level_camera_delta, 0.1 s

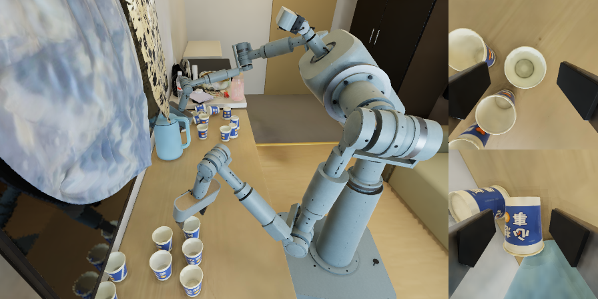R -305 743 1276, -38 91 17, 83 42 -37, 66. L -117 688 581, -23 93 27, 74 -1 67, 83. Camera 813, 0 57 83, 100 0 0

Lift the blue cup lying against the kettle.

R495512502500500500499 L500500500500500500499
